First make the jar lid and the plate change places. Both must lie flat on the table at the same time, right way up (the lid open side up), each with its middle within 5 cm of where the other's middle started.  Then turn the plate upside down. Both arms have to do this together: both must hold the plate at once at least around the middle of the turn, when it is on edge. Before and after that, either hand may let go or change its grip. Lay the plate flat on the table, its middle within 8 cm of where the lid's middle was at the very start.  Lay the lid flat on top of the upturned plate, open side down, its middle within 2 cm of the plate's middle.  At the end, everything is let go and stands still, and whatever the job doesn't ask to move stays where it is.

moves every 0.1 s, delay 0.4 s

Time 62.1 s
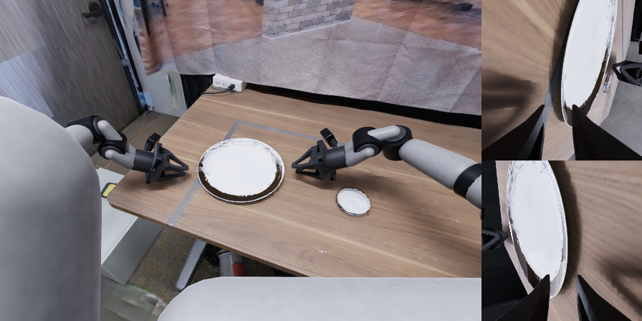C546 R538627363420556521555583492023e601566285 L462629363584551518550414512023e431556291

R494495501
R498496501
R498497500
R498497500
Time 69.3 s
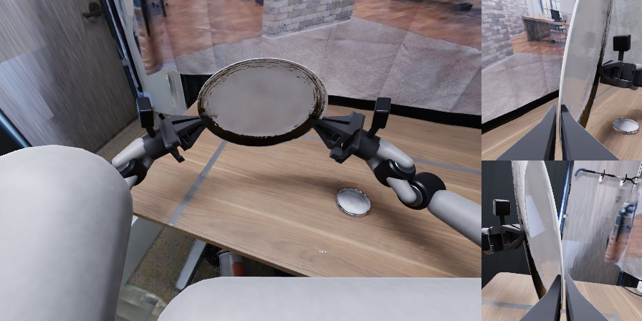C546 R538577355411470534541478589004e612578258 L484577355589469532539521410004e415563265

R502494500521500501497 L504500499520500499497
R501495500512499501497 L503501500512500499497
R499495501504499501497 L501500501503500499497
R499494500
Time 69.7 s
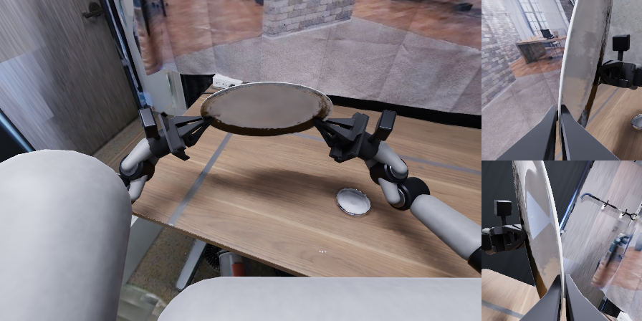C546 R540577354411462524541455579004e605586260 L486576355590461521539546420004e421574267

R499495499
R499495499
R499496499
R499496499
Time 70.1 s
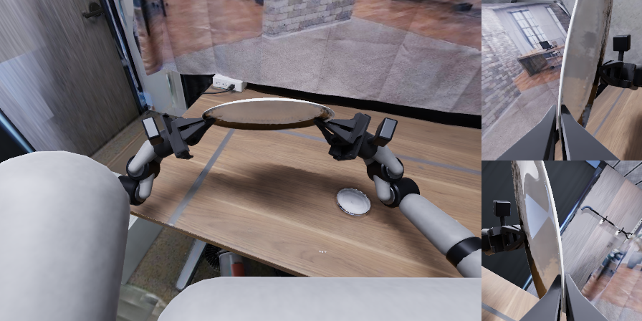C546 R541577354411460520540447574004e600589263 L486577355589459518539553425004e426579269

R499497499
R499498499
R499498500
R500498500
R500499500500500501523
R500499500500500501523
R500500501499501500517
R502500502
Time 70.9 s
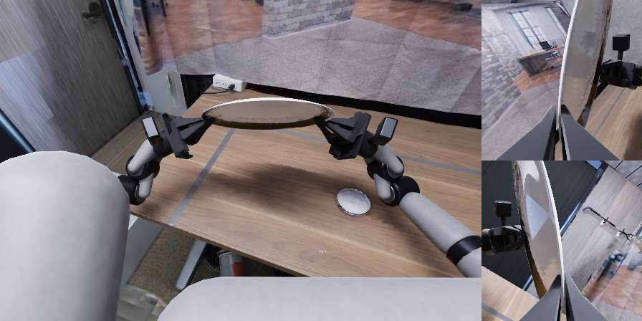C546 R540577354410460519540446574004e600589263 L486577355589459518539553425004e426579269

hold
R502501501
R502500501
R514507497
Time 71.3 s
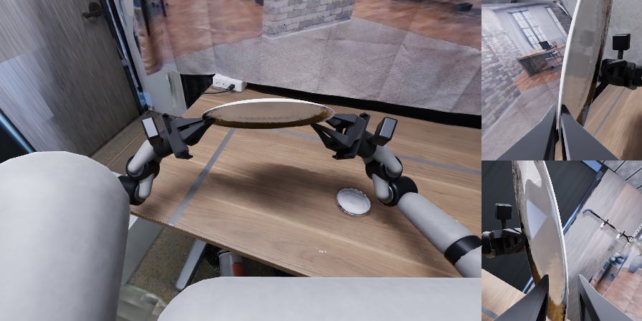C546 R540576353411458518540446574025e600589263 L486577355589459518539553425004e426579269

R526513493499500498500
R524514494
R519514493495503495500 L499505500505497506497
R517514488493504493500 L499510499510494511497
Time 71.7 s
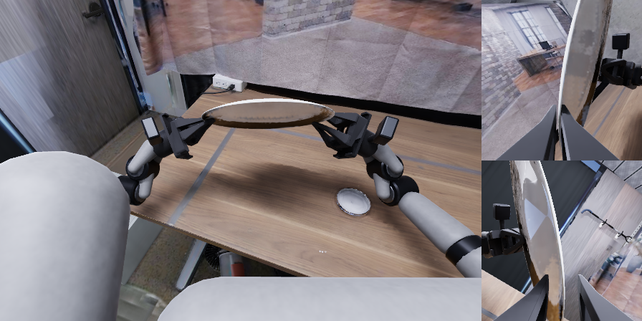C546 R541576353411458519541446574025e601589262 L486577355589459518539553425004e426579269

R516516485490505489500 L495509501512491511497
R509518484488505487500 L494509501511491510497
R506517483487505486500 L494510500511491510497
R507518483487506485500 L495510499511491509497
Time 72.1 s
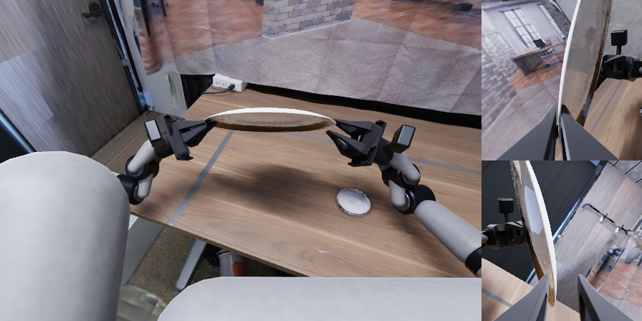C546 R551580350410464524541447575025e607584258 L487580354593467516535563430004e426580269

R507519482487505485500 L496508498511492509497
R506520481486505485500 L497509498511492509497
R507520482485506486500 L497510499511492509497
R507518481486505485500 L497510499510492509497
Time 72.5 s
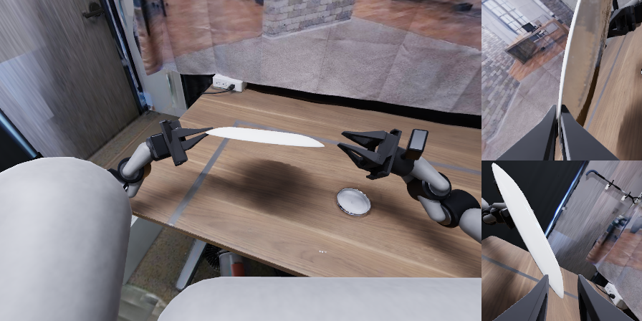C546 R555585345408485537539453579025e618568251 L485585354596481523529579445004e426582266

R508517481486505485500e486421530 L497510499510492509497
R509511484488505485500 L497508499511492509497
R507508485489504486500 L498508499512492509497
R509511485489505485500 L498508499512492509497
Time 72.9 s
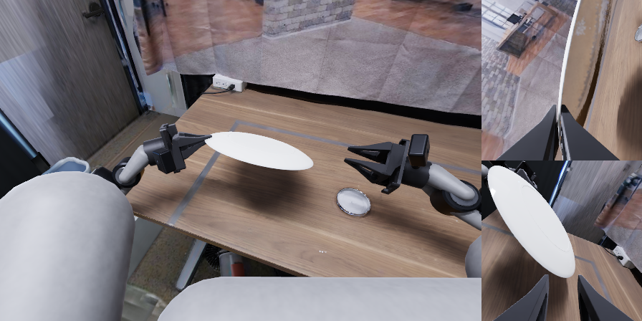C546 R558593338412510546539462584025e623539256 L484591353596494529517591462004e428588261

R510512488488506486500 L498508499512492508497
R509512490488507488500 L498507498512493508497
R510515494487508489500 L499506496511494507497
R511518497487509490500 L500505497509495505497
